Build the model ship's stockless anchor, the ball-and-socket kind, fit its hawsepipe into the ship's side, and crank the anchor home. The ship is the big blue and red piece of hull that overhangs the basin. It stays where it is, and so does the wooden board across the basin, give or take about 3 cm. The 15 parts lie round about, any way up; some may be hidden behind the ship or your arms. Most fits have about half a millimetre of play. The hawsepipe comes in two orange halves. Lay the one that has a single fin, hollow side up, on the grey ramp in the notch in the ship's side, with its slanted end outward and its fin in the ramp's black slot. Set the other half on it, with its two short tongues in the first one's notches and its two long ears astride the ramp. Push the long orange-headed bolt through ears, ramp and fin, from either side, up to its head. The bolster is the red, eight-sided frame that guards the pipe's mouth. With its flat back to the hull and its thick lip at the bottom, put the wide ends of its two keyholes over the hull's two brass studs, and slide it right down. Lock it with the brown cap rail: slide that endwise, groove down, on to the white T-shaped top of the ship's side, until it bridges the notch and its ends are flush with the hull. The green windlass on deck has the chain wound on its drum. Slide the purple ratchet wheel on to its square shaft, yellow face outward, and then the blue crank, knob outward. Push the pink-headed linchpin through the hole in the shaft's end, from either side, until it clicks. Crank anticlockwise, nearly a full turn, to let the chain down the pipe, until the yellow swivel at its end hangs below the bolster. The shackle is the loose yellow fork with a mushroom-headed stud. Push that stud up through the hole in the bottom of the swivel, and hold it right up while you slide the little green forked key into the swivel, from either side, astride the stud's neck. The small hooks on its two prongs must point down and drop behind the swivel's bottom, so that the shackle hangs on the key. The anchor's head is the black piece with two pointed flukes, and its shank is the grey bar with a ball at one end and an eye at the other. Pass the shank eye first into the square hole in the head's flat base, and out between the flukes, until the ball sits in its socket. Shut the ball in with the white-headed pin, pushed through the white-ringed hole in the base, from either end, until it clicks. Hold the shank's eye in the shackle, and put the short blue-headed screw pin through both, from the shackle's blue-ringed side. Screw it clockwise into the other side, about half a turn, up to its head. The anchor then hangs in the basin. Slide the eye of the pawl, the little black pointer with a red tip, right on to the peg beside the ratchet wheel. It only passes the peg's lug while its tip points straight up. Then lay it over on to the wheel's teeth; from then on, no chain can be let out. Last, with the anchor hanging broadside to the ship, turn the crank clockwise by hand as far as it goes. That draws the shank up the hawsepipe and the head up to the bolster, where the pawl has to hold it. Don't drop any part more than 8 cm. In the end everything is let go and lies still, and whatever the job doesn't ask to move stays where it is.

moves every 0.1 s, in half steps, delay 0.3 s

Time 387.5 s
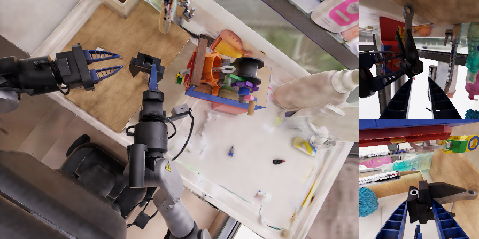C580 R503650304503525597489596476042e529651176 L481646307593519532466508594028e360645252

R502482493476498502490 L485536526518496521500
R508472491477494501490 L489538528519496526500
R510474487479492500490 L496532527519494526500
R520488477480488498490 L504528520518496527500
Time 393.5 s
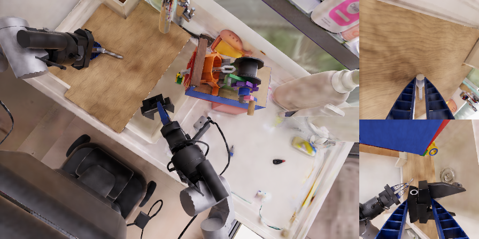C580 R510664278465544583538588470042e546629154 L459684330538584539526450582014e373641282

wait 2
L506476474493494495490
L513452447488490492490
L523456438485490489490
L528476437483488486490
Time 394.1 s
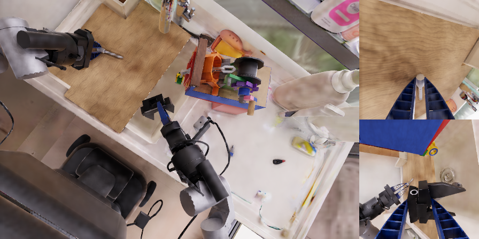C580 R510664278465544583537588470042e546629154 L459683329538584538525451583014e373642282

L523488444482488489490
L523492441478488490490
L528492437473488486490e515506503
L520492462484494490490e500492513
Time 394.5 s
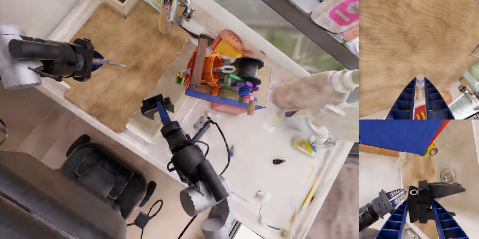C580 R510664278465544583537588470042e546629154 L463677317542585532513460591014e376644281

L516496473483494496490
L523498465474492494490
L524498464467492492490
L518500472465490493490e502490514
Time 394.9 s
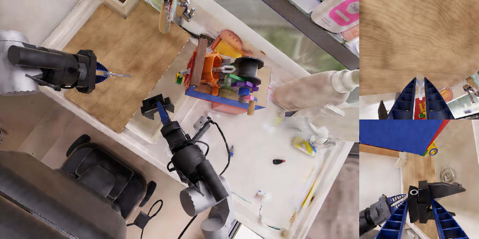C580 R510664278465544583537588470042e546629154 L467677306546586521504474597014e378646281

L510500475465490493490e490484516
L500502479466492494490
L491500471466490494490
L489498462465488493490
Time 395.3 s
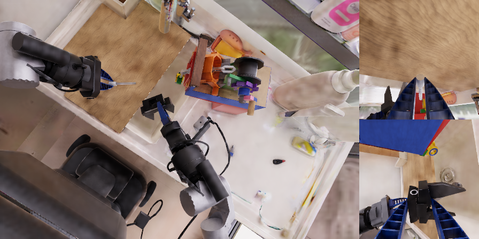C580 R510664278465544583537588470042e546629154 L471677298550587502497499600014e381646281

L491496447467488492490
L495492436468488490490e470504465
L498494457481494493490e474496482
L501496465485496497490
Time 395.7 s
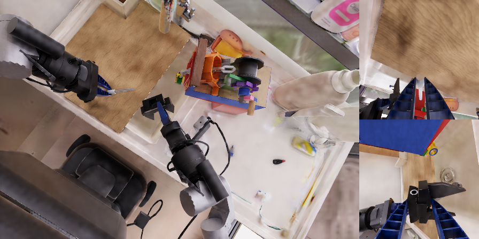C580 R510664278465544583537588470042e546629154 L470677290554583484491524597014e378647279

L508492457482496494490
L511490451482496494490
L509494464486496496490
L511494472489498496490
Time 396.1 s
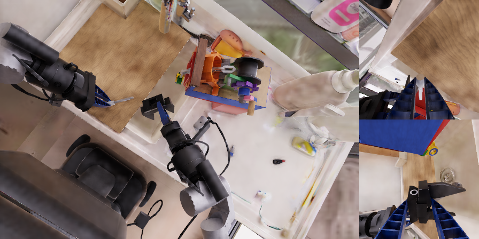C580 R510664278465544583537588470042e546629154 L470675280559577474487540591014e375648274

L512494480490498498490
L513494484493500498490
L511494488496500498490
L511494491496498498490
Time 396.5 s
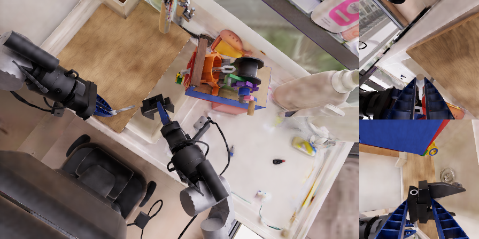C580 R510664278465544583538588470042e546629154 L472674273562572469486549586014e375650270

L511494491
L509494492497500497490
L509494492497500497490
L507496496
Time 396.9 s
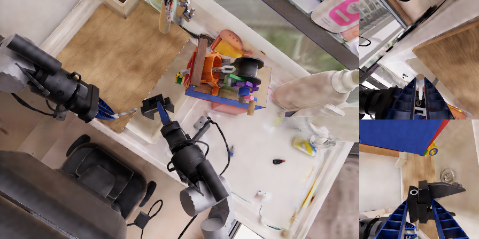C580 R510664278465544583538588470042e546629154 L474673270562570466486553584014e376651270

L504498499
hold
hold
hold
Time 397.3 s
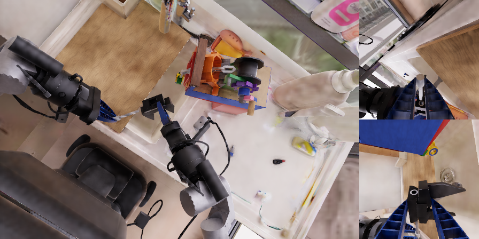C580 R510664278465544583537588470042e546629154 L476672269563569465486555583014e377651269

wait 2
L505498503497498500490
L510496505
L511496507
L510496505
L510498505
L510498502
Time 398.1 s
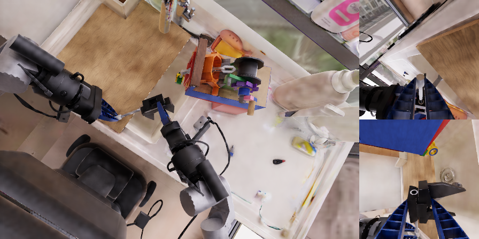C580 R510664278465544583537588470042e546629154 L477672269564569465486555582014e378652270

L504500502
hold
hold
hold
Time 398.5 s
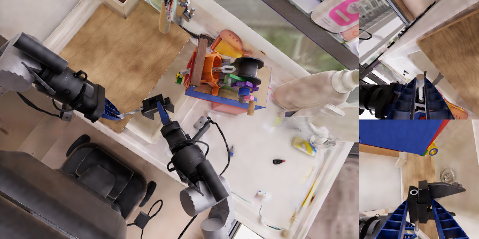C580 R510664278465544583537588470042e546629154 L479671270564568465486555582014e380652272

L503502503
L508500503
L515496505
L516494507
L518494506
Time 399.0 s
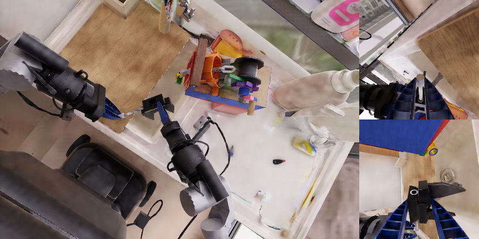C580 R510664278465544583537588470042e546629154 L480671271564568465486555582014e381652272

L518496506
L519494507
L521494509
L519494507
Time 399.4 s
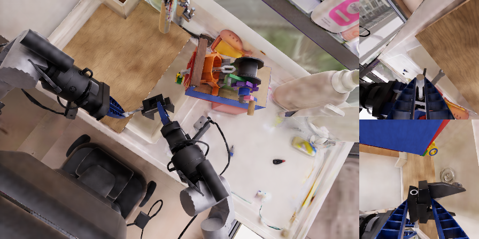C580 R510664278465544583538588469042e546629154 L483670272564568465486555582014e384652275

L511496504
L508496503
L510496505
L512496505
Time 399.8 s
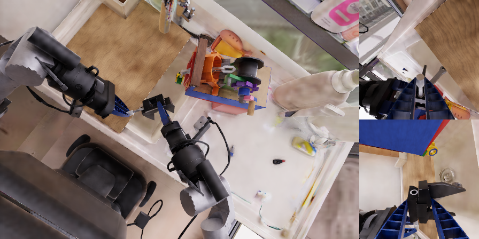C580 R510664278465544583538588469042e546629154 L486669273564568465486555582014e388652277

L512496505
L511496504
L507498502
hold
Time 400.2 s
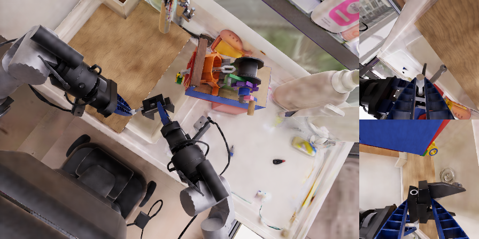C580 R510664278465544583538588470042e546629154 L488668273564568465486555582014e390652278

hold
hold
L505498503
L512496505
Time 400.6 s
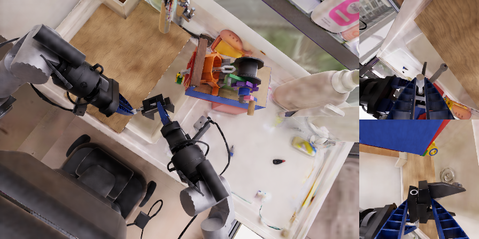C580 R510664278465544583538588470042e546629154 L489668274564568465486555582014e391652279

L515496505
L515496505
L512496505
L512496505
R496500498 L514494507
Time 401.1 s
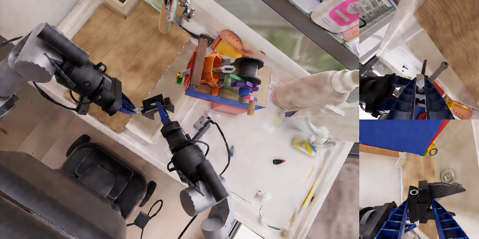C580 R510664278465544583538587469042e546629154 L491667275564568465486555582014e393651280

L512494505
L508496503
L507498502
L505498503
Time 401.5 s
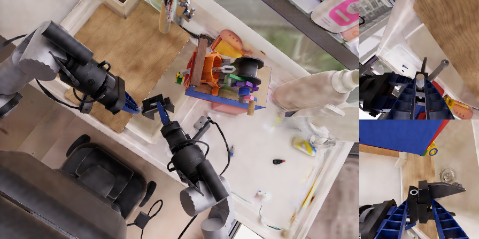C580 R510664278465544583538588470042e546629154 L494667275564569465486555582014e396651281

L505498503e497494508
L505498503
L504498502
L505498503
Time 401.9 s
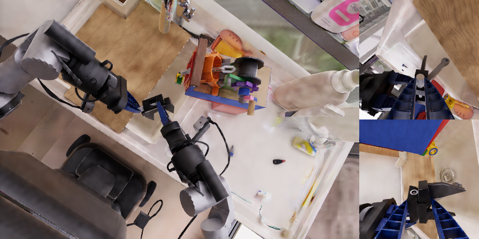C580 R510664278465544583538588469042e546629154 L495666276564569465486555582014e397651282

L505498503
L503498503
hold
hold
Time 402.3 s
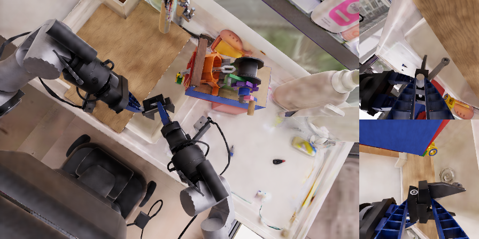C580 R510664278465544583538587469042e546629154 L496666276563569465486555582014e397650283

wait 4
L501498502502500499514
L501498502502500499508
L501498502500500500505
R507502502
R507502502
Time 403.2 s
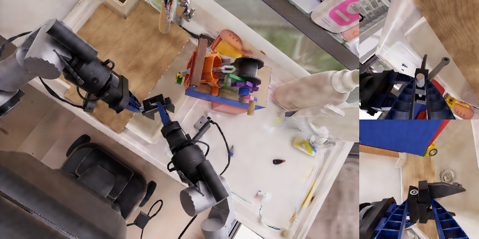C580 R509664278464544583537588470042e546629154 L496666276564568465486555582019e397650283

R504500502 L497504497
R504500502 L497504497
R504500502 L497502497
R504500502 L497502497
